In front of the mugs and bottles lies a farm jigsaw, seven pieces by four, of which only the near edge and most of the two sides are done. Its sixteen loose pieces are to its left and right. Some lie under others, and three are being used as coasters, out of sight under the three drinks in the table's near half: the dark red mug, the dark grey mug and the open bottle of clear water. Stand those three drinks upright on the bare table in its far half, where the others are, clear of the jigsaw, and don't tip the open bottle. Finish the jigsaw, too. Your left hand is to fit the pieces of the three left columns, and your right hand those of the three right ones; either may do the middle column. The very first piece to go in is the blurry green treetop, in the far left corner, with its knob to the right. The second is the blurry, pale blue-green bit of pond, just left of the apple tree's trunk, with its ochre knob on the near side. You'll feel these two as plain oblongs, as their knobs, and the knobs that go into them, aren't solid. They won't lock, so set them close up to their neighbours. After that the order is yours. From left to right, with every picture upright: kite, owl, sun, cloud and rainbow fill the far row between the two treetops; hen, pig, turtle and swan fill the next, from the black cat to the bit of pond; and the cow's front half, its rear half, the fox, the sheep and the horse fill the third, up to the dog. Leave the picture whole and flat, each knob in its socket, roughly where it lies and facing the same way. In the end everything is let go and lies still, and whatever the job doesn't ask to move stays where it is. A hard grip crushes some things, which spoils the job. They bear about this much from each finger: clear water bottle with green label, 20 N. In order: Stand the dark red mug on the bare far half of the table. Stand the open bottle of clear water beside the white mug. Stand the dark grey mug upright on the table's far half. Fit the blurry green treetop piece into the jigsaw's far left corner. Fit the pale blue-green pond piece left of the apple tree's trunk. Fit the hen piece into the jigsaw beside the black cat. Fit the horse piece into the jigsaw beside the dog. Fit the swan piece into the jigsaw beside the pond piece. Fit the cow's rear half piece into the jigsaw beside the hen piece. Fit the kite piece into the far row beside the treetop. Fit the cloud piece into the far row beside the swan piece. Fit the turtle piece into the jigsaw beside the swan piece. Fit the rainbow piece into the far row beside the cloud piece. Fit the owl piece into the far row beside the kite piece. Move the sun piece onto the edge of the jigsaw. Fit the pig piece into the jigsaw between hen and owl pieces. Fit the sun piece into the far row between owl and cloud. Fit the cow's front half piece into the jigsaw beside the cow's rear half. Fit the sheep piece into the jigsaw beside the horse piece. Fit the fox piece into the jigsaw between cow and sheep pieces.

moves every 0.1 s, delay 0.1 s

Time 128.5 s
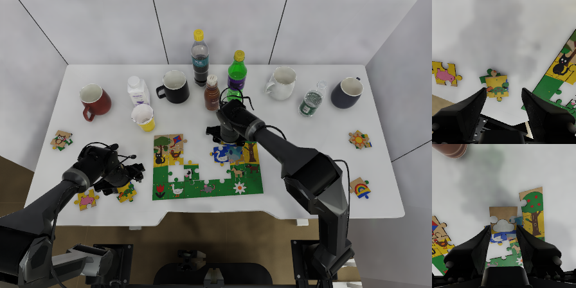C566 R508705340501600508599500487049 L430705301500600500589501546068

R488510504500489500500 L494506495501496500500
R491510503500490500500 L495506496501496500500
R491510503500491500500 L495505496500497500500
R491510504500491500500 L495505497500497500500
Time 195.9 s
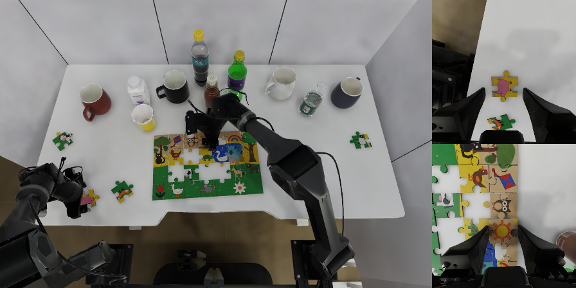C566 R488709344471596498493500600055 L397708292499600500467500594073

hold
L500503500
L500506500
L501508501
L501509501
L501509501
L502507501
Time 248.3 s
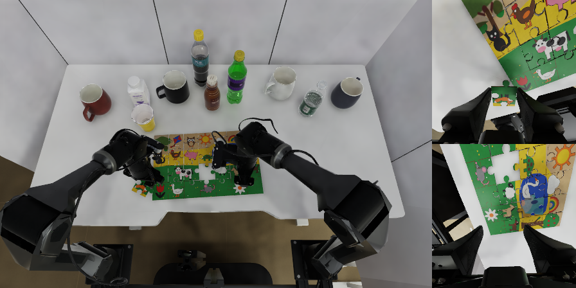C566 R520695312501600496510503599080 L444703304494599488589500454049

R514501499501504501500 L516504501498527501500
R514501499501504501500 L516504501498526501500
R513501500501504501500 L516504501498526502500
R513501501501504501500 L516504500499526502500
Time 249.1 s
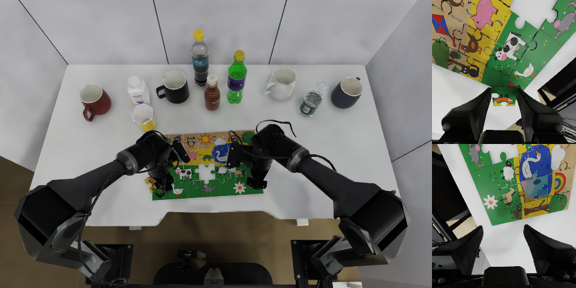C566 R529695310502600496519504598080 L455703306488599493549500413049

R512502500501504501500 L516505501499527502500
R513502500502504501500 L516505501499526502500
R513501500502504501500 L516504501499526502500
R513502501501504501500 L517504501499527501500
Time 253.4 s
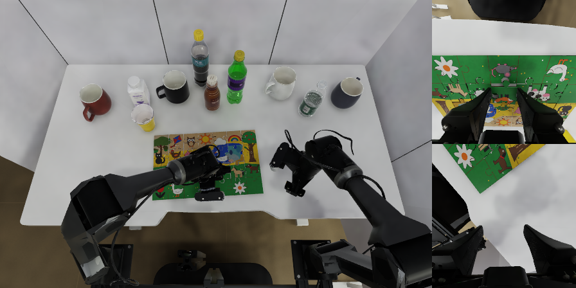C566 R558695305500600497547503588080 L492709312499599515400500494049

L501503501
hold
hold
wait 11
L500500500500500500514
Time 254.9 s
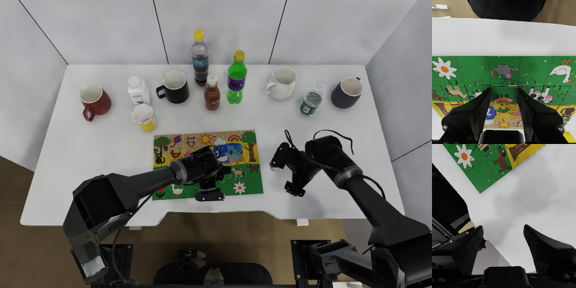C566 R558695305500600497547503588080 L492710312499599515400500494049

L500500500500500500510
L500500500500500500505
hold
hold
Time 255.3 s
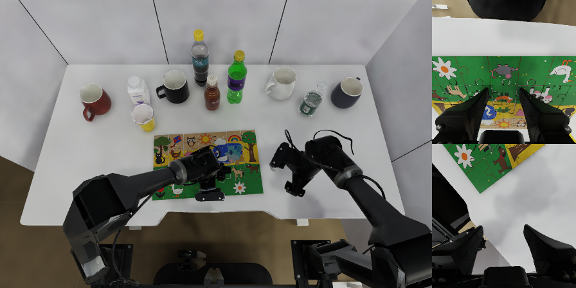C566 R558695305500600497547503588080 L492710312499599515400500494059

hold
L500499500
L500498500
L500486500
L500475500
L500476501
L501481500
L501489499
L501492499
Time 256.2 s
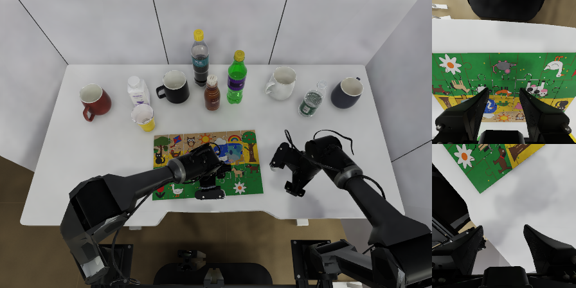C566 R558695305500600497547503588080 L492706313498599515400499494059

L502492499
L502492499
L502493499
L501495499
L500497499
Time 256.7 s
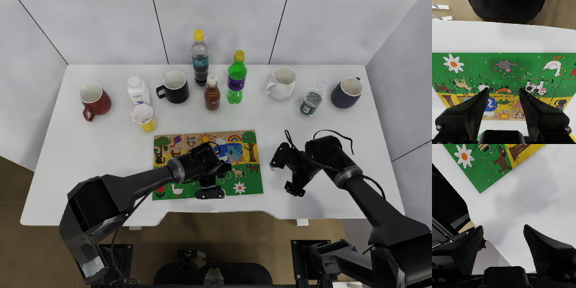C566 R558695305500600497547503588080 L492704312499599515400500494059

L500499500
hold
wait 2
L493489499500494500500
L484478499500487500500
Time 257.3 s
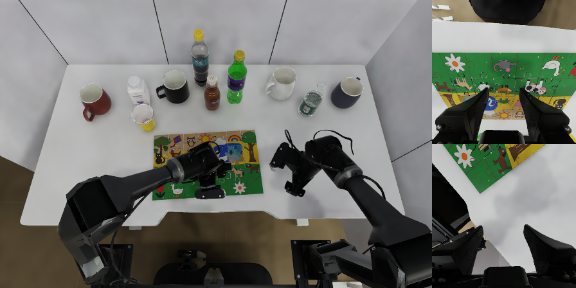C566 R558695305500600497547503588080 L492703312499599515400500494059

L473475498500482500500
L465479499500479500500
L459488498500478500500
L455496497499478501500
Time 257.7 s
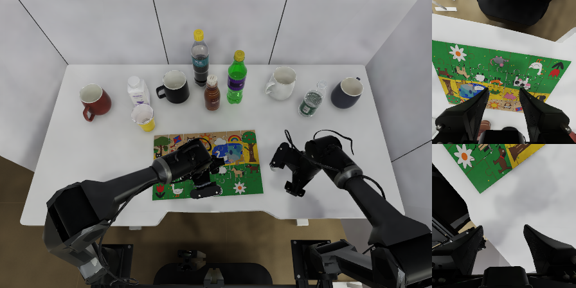C566 R558695305500600497547503588080 L485695311498599515403502477059

L454500497499478501500
L454501497500479501500
L454502497500479501500
L455502498501479501500
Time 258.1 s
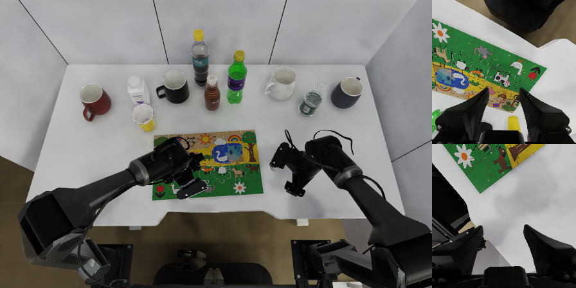C566 R558695305500600497547503588080 L471693310495599513411501454059

L455503499501479501500
L455503499501479501500
L456503499501480501500
L456503499501480501500
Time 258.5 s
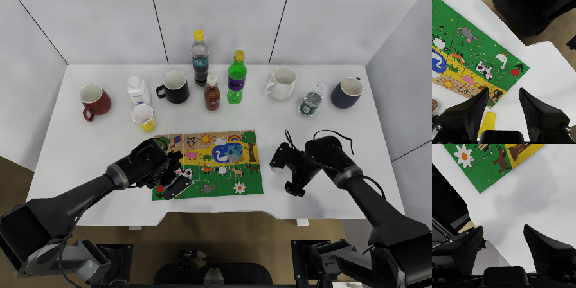C566 R558695305500600497547503588080 L457693308492599511424501435059

L456503499501480501500
L455503499501479501500
L455503499501479501500
L458503499501481501500
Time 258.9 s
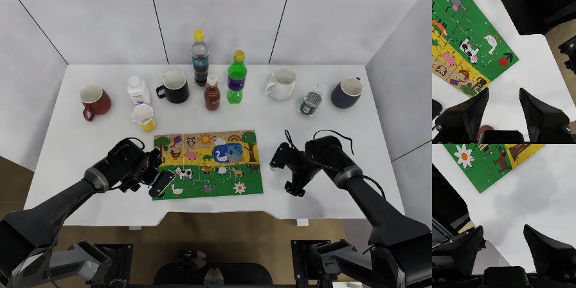C566 R558695305500600497547503588080 L442693306489599509443502418059

L470503499501487501500
L474503498501488501500
L476503498501489501500
L476503499501489501500
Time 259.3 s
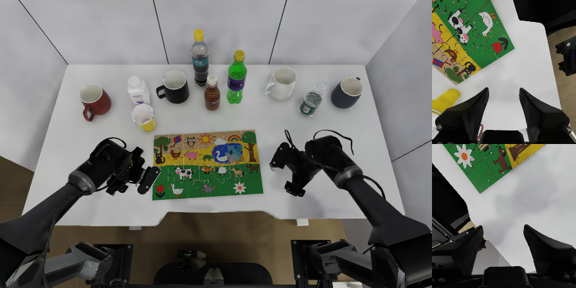C566 R558695305500600497547503588080 L433693305488599508456502410059

L479503499501491501500
L485503500501494501500
L488503500500494501500
L488503499500493501500
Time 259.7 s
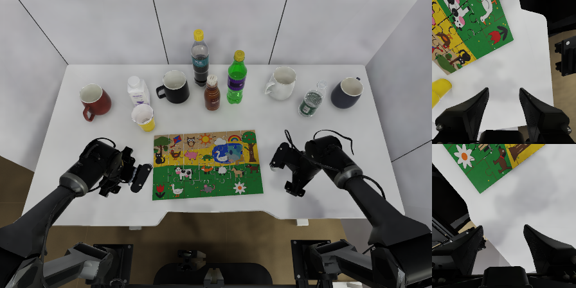C566 R558695305500600497547503588080 L428693305487599508462502407059

L488503499500492501500
L487503499501492501500
L487503498500492501500
L488503498500493501500
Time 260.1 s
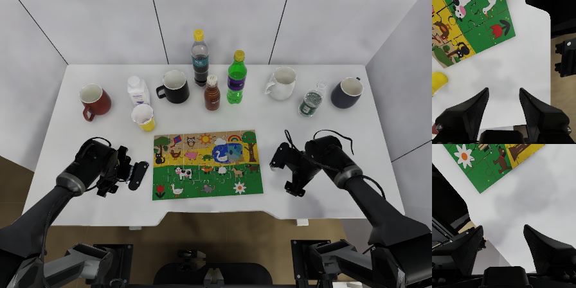C566 R558695305500600497547503588080 L425693305486599507470503405059

L492503499500495501500
L494503499
L495503499
L496503498
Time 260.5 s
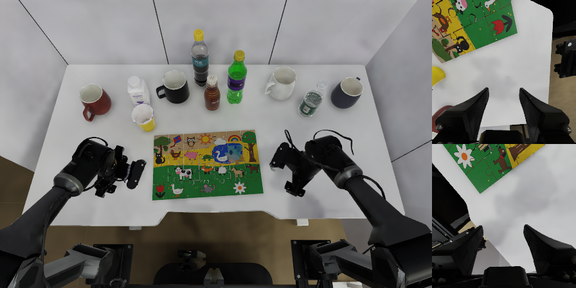C566 R558695305500600497547503588080 L424693305486599507473503404059

L496503498
L496503498
L497503499
L498501500
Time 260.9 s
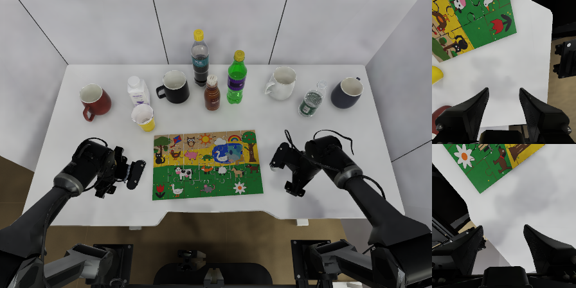C566 R558695305500600497547503588080 L423693304486599506475502403059

L498501501
hold
hold
hold
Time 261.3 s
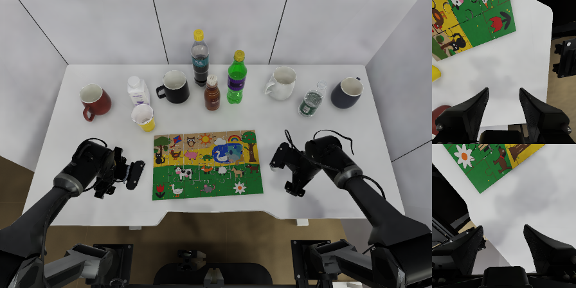C566 R558695305500600497547503588080 L423693304485599506475502403059

hold
hold
hold
hold
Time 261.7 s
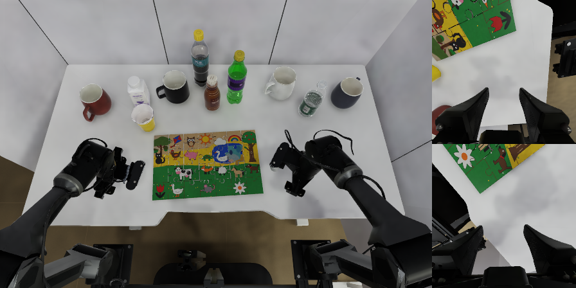C566 R558695305500600497547503588080 L423693304485599506475502403059

hold
hold
hold
hold
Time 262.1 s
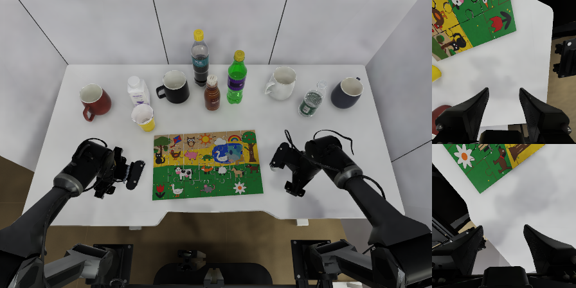C566 R558695305500600497547503588080 L423693304485599506475502403059

hold
hold
hold
hold
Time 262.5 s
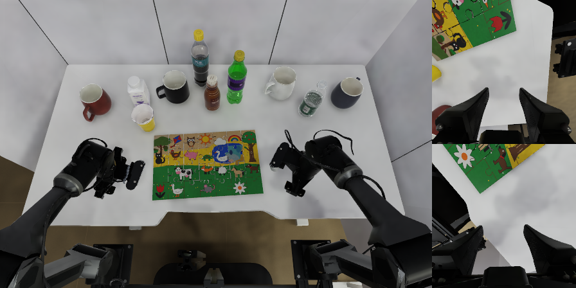C566 R558695305500600497547503588080 L423693304485599506475502403059

done
